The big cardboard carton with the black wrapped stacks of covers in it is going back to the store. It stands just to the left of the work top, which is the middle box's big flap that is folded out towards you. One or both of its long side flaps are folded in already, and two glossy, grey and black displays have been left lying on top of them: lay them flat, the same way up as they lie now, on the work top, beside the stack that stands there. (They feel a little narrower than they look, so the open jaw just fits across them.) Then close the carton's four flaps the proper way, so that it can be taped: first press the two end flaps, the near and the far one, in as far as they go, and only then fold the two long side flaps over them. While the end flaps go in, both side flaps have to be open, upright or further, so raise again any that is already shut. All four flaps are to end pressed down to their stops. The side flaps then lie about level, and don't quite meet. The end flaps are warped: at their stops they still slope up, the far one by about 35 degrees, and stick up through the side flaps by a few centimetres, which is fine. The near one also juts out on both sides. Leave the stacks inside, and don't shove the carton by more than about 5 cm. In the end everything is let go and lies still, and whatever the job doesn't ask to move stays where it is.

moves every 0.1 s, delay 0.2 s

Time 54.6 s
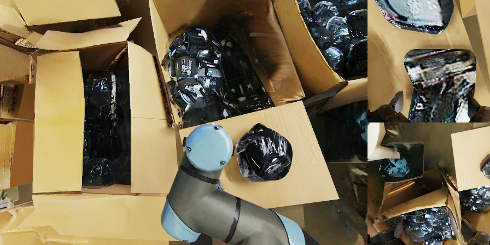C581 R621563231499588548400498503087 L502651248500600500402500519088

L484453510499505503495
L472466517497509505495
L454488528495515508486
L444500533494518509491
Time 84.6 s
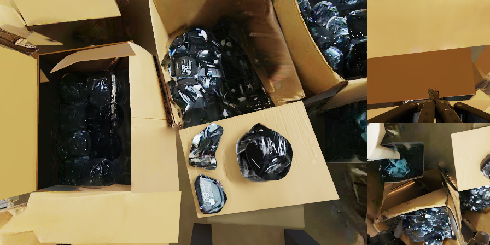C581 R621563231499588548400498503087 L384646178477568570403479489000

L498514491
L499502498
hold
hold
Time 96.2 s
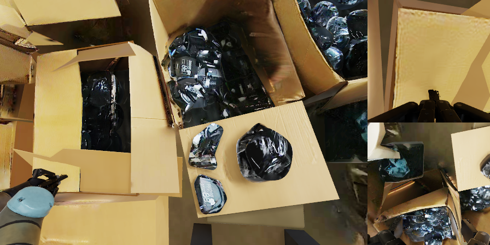C581 R621563231499588548400498503087 L372656221511596526489476596000

L501503499
L501503499
L501503499
L500503500
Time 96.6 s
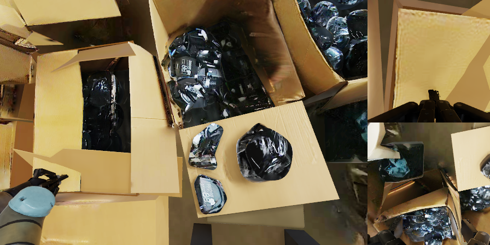C581 R621563231499588548400498503087 L372657221511596526489476596000

L500503500
L500503500
L500503500
L501503499
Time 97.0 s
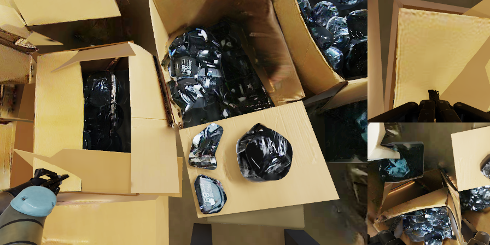C581 R621563231499588548400498503087 L372658221512596526489476596000

L501503499
L501503499
L500502500
L500503500
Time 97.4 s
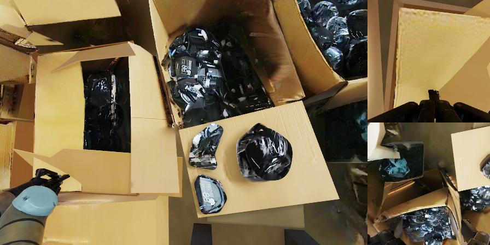C581 R621563231499588548400498503087 L372659221511596526489476596000

L500500500
hold
L500499499
hold
L505491498
L509482497
L520465493
L527455491501501501500
L533458489504506503500
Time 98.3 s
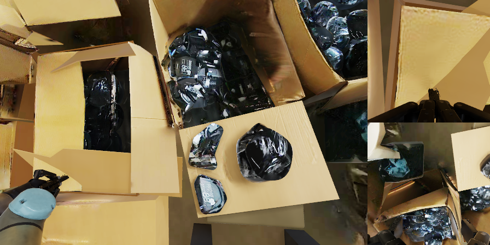C581 R621563231499588548400498503087 L375653220512596526489476596001

L535469490507510504500
L538487490511516507500
L540496491514520508500
L541504491516523510500
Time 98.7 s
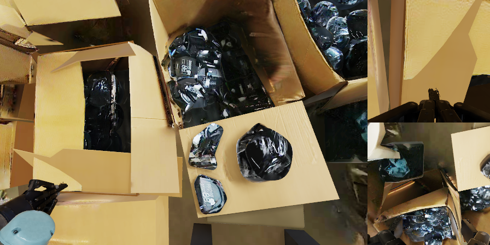C581 R621563231499588548400498503087 L388640216510594532500468595001

L541503491517524510500
L541504491517523510500
L541504490516523510500
L541504490516523510500
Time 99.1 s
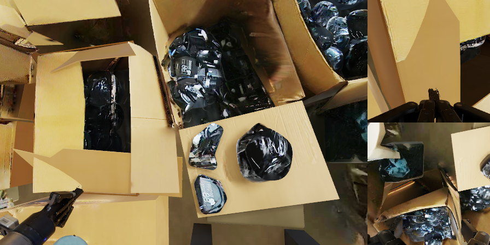C581 R621563231499588548400498503087 L402642212512587548532451581001

L542503490516523510500
L542503491517523510500
L542504491516523510500
L541504490516524510500
